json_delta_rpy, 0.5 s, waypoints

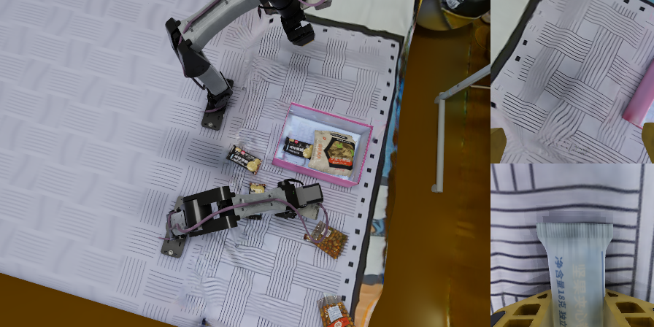R 342 -61 13, 17 1 -99, 1 -100 -1, 28. L 218 407 321, 44 26 -86, 51 -86 0, 94. Camera 215 -168 1097, -5 19 -98, 96 27 0

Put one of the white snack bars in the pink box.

{"right": {"position": {"x": -24.8, "y": -11.0, "z": 55.4}, "rotation": {"roll": -2.3, "pitch": 6.0, "yaw": -1.1}, "grip": 0.25}, "left": {"position": {"x": -0.1, "y": -0.1, "z": -0.1}}}
